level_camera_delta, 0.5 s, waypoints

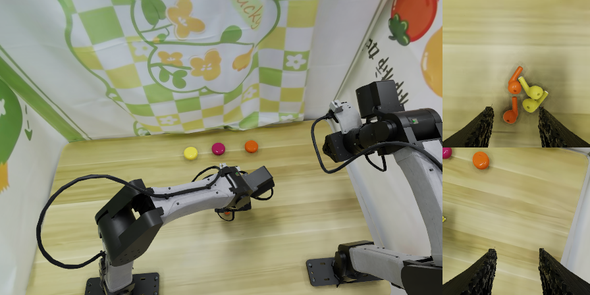R 281 598 368, -16 91 39, 94 1 35, 40. L 19 805 303, -7 95 29, 99 4 10, 44. Camera 855, -1 85 53, 100 1 0

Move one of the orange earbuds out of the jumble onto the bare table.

R500500500500500500499 L494518474503547496491
